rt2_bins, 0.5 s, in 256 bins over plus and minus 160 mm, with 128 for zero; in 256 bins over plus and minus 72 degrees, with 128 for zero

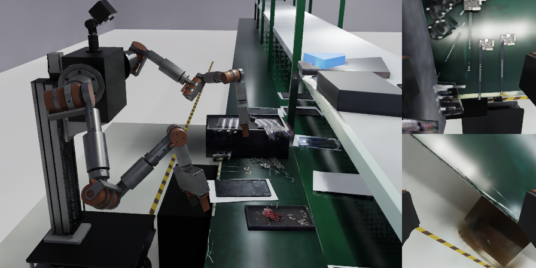R 461 -455 118, 30 -1 -95, 61 -76 20, 72. L 621 169 180, 14 -1 -99, -2 -100 0, 72. Camera 603 -1778 872, -10 93 -34, 99 10 0

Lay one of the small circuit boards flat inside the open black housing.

0 128 128 128 128 128 128 0 140 96 55 127 127 128 2
